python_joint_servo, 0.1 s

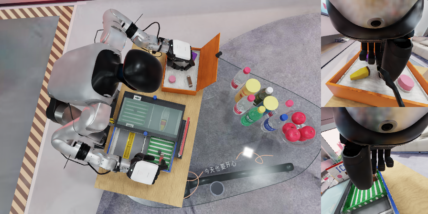R joints 4 -26 -32 -28 -30 -6 5, 210 -220 264, 25 49 -83, 96 -24 15, 28, tips 6 93 209, -10 168 199, -14 78 131, -32 79 122, -52 87 115. L joints -16 49 -2 -20 28 25 6, 254 238 222, 9 -50 -86, -100 -7 -6, 15, tips -58 -101 196, -69 -160 185, -50 -79 119, -66 -79 108, -83 -83 96. Camera 234 -315 1457, -4 27 -96, 99 16 0
right.servo_j([0.065, -0.447, -0.564, -0.488, -0.525, -0.108, 0.094])
right.gripper.move(0.028)
right.move_thumb(0.006, 0.093, 0.209)
right.move_index(-0.010, 0.168, 0.199)
right.move_middle(-0.014, 0.078, 0.131)
right.move_ring(-0.032, 0.079, 0.122)
right.move_little(-0.052, 0.087, 0.115)
left.servo_j([-0.273, 0.863, -0.036, -0.341, 0.494, 0.439, 0.112])
left.gripper.move(0.015)
left.move_thumb(-0.058, -0.101, 0.196)
left.move_index(-0.069, -0.160, 0.185)
left.move_middle(-0.050, -0.079, 0.119)
left.move_ring(-0.066, -0.079, 0.108)
left.move_little(-0.083, -0.083, 0.096)

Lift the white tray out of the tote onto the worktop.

right.gripper.move(0.036)
right.move_little(-0.051, 0.087, 0.115)
left.servo_j([-0.273, 0.860, -0.048, -0.351, 0.498, 0.454, 0.108])
left.gripper.move(0.000)
left.move_index(-0.070, -0.160, 0.185)
